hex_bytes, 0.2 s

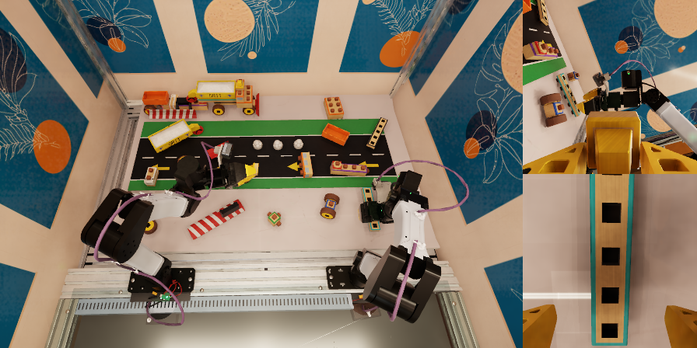R 375 885 358, 2 96 28, 100 -3 3, 71. L -30 737 432, 98 -3 17, 3 -94 -33, 31. Camera 943, 0 87 50, 100 0 0

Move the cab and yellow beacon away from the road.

9327877C97B28877D72C6800800800800800800FFF
